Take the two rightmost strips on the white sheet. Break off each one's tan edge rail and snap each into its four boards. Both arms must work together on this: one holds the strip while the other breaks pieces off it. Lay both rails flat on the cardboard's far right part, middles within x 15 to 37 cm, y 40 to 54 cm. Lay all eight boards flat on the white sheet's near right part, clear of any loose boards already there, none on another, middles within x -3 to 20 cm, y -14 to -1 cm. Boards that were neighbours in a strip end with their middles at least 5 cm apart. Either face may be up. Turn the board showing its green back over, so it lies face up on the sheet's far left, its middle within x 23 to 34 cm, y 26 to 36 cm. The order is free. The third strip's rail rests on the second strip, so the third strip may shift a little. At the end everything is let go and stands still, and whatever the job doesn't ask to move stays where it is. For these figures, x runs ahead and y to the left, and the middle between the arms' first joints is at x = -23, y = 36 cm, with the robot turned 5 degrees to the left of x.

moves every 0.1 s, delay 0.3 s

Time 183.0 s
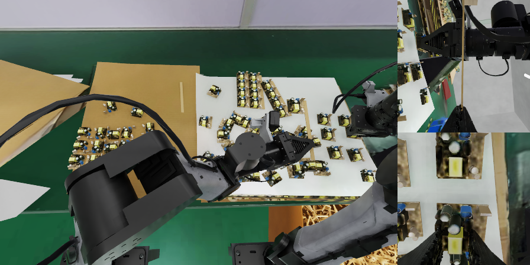C560 R613625318512598513597492477023 L567604300596496528501402482002

R496516495
R496516495
R496514495
R496511496
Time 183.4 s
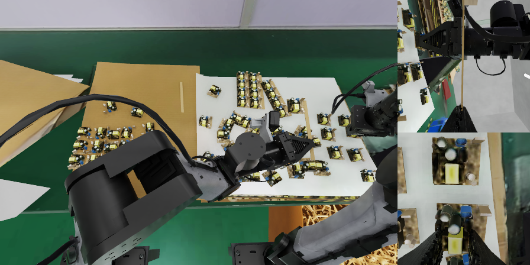C560 R614626319513598514597491477023 L567604300596496528501402482002

R496510496
R496509495
R495509495
R495509495
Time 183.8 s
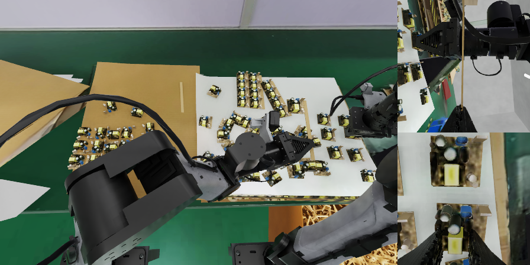C560 R614627319513598514597491477023 L567604300596496528501402482002

R495509495
R495509494
R495509494
R496508495
R497506497
R497505497
R497505497
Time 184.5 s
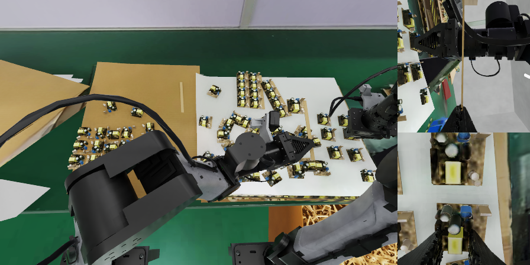C560 R614628319512598514597491477023 L567604300596496528501402482002

R497506497
R497506497
R497505497
R497505497
R497505496
R497505497
R497505497
R497505497
R497505497
R497505497
R497505497
R498504497
R498502499
R499480500500499500537
R499459500500499500537
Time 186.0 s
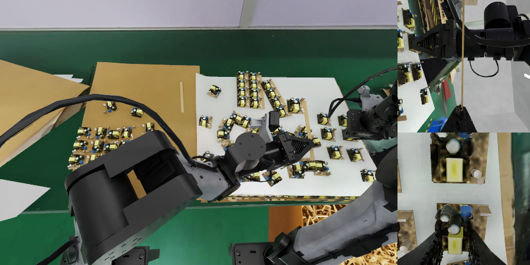C560 R613629318511599513597492477023 L567604300596496528501402482002

R489442501502498500529
R476434499502497501500
R456438492502496503500
R443436491504495504500
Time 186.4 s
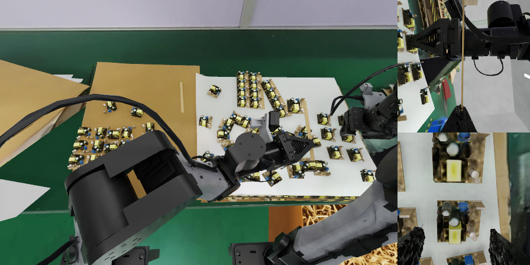C560 R614625319512598514597491477057 L567604300596496528501402482002

R437434493506495503500
R437435494507496504500
R436439495508497505500
R435444494508497506500
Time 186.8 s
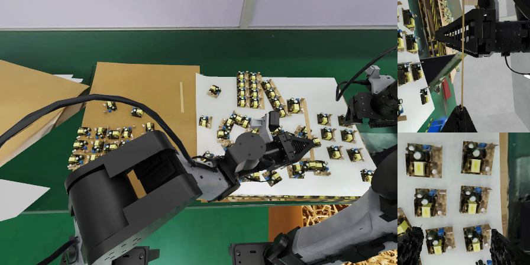C560 R605611319511598515598491483058 L567604300596496528501402482002

R436456494507497507500
R439465495507498507500
R444473496506499507500
R446480497506500506500
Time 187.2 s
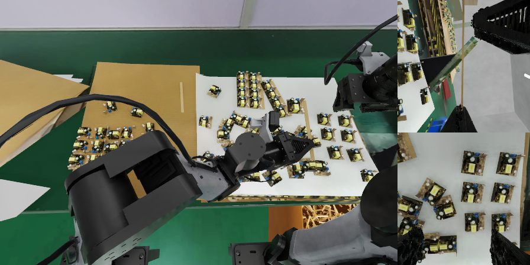C560 R588596320509597521599493489058 L567604300596496528501402482002

R446486497506500506500
R449490496506500506500
R464491495505501505500
R477497500506503504500
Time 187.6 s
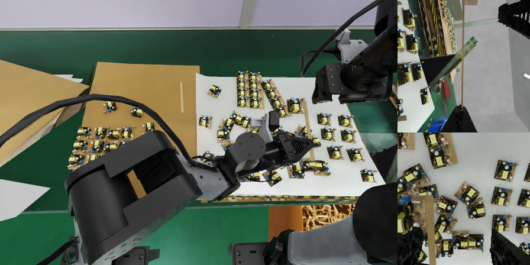C560 R575591322506597525600495494058 L567604300596496528501402482002

R485502504506503503500
R486505505506502503500
R488500507507501503500
R491497507508501502500
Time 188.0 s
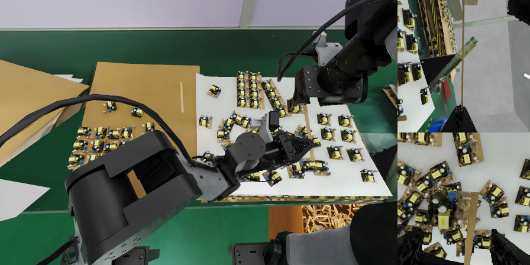C560 R563593321503597524600498496058 L567604300596496528501402482002

R493495506508501502500
R492495505507501502500
R493494505507501502500
R493494505507501502500
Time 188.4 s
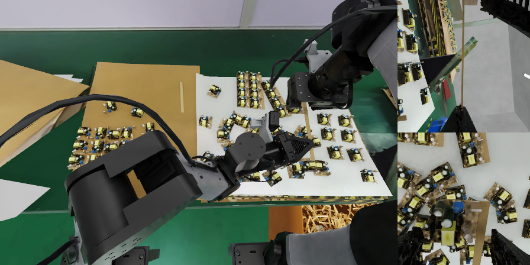C560 R562598322502597524600499496058 L567604300596496528501402482002

R493496504506501502500
R493493503506501502500
R492490503506501502500
R492489502506501502500
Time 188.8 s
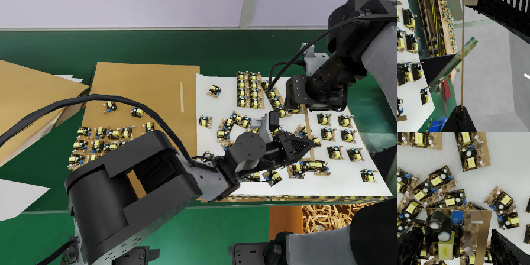C560 R562601323502597525600499495058 L567604300596496528501402482002

R492489501505501502500
R492489500505500502500
R492489500505500502500
R492489500505500502500
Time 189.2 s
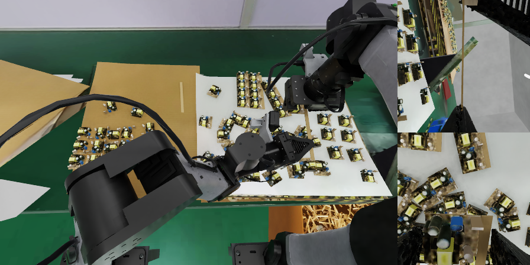C560 R562601324503597526600499495058 L567604300596496528501402482002

R492489500505500502500
R492489500505500502500
R492489499505500502500
R493489499504500502500
R495491500503501502500
R496494500502501502500
R496495501502500502500
R496495501502500502500
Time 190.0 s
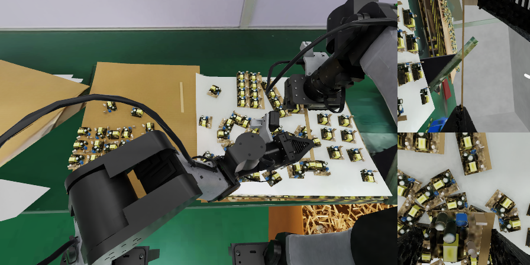C560 R561600324503596528600499495058 L567604300596496528501402482002

R496495501
R496495501
R496495500
R496495501
R496495500
R497495500
R497495500
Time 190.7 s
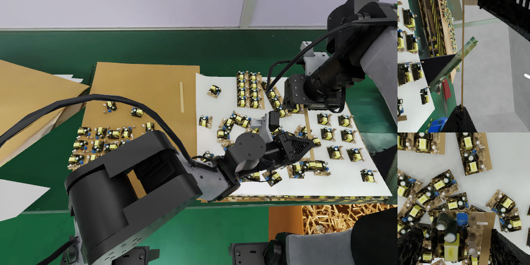C560 R561600324502596528600499495058 L567604300596496528501402482002

R497495500
R497495500
R497495500
R498496500
R498497501
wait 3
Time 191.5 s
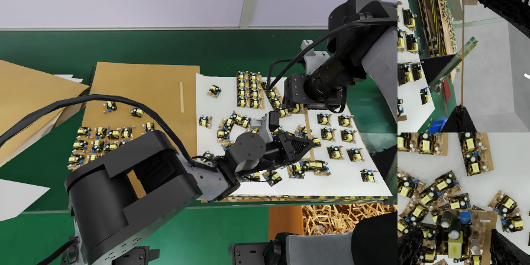C560 R560599324501596529600500495058 L567604300596496528501402482002

hold
R500499501500500500460
R500499501500500500460
R501499501500500500461
R500499501500500500478
R500499501500500500479
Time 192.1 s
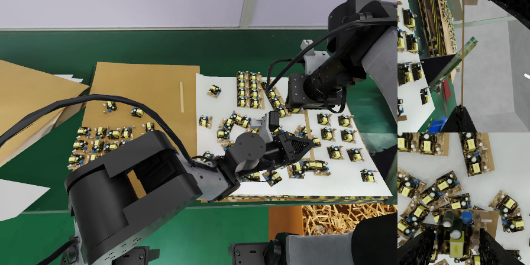C560 R560599324501596530600501495031 L567604300596496528501402482002

R500499501500500500479
R501499501500500500479
R500499501
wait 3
R501498500500499505490
R501497500501498511490
R501496500501497518490
R500495500501495523490
R499496500500494525490
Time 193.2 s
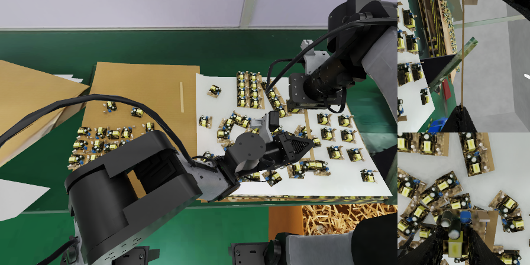C560 R560599324500595530600502494023 L566604300596496528501402482002

R499497500500493526490
R498497500501493526490
R496495500501492526490
R489486498501493518490
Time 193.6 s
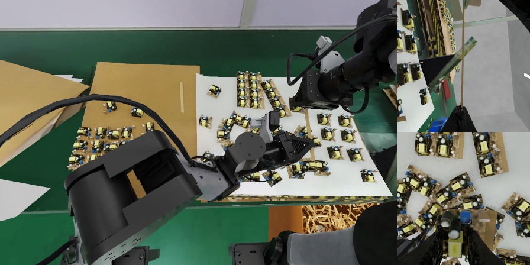C560 R561597324479593532597523496023 L566604300596496528501402482002

R484478497501494511490
R496474486501497503490
R509476475499499500490
R514482471497500499490
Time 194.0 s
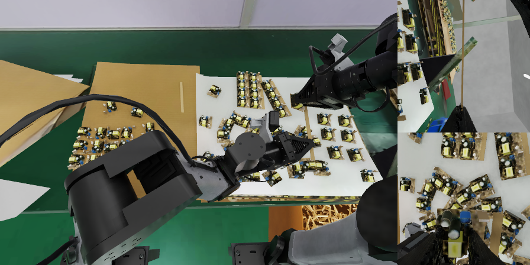C560 R560594325460585533590543500023 L566604300596496528501402483002

R523489465497501495490 L490500501
R527497462497501492490 L479500501
R531504459495502490490 L470498502
R532513458491502490490 L463487506503499499499
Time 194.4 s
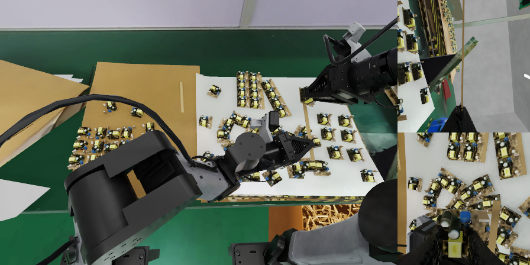C560 R563587321460585535591542500023 L566604300596497528502401483002

R531521459487502491490 L461478506505500499499
R531526459484501491490 L459476506506500499499
R529531460485501491490 L460480509506500504499
R528535461486502491490 L462488511505499510499
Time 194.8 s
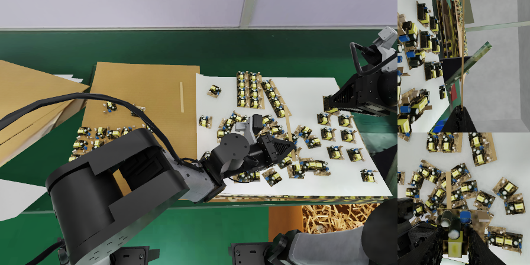C560 R573585313470588537594534495023 L556609302595503532508401487002

R527536464488502490490 L464494512504499513499
R529535469491502488490 L463500513503499516499
R531535472492501487490 L462507513501499518499
R531535473493502486490 L461512513499499519499
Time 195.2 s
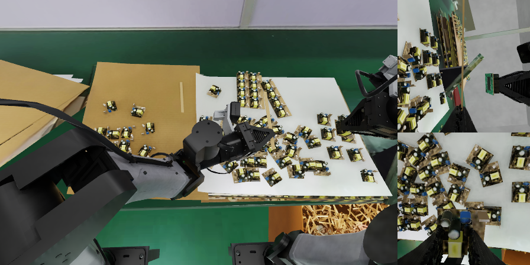C560 R581594302477594526595527486023 L542602307593505537512402482002

R532536475493502486490 L461513512498499519499
R532537476493502486490 L462513511498500519499
R533537477493502487490 L462511512498500518499
R531536486495501489490 L463507514498501517499
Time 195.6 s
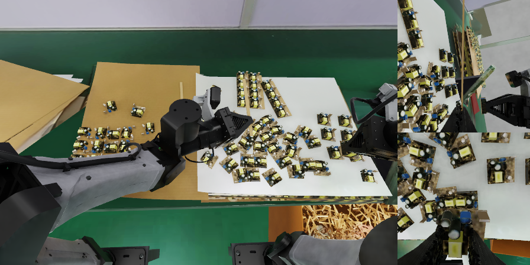C560 R587603296486597521597518481023 L531600314590515542525405481002

R528534494496500491490 L464501516499502515499
R525534500497499493490 L464499516499502515499
R519528499496499496490 L465501514498503514499
R513523496495499499490 L465503512497503513499
